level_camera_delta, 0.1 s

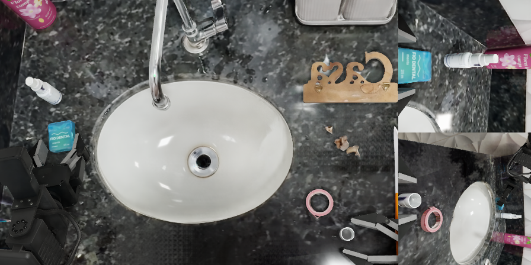R 103 835 16, -86 44 27, 30 1 95, 42. L -384 843 178, -11 55 83, 99 -1 13, 61. Camera 859, -16 96 22, 99 16 0

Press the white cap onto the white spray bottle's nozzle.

R490507504500500501497 L500486497500500500499
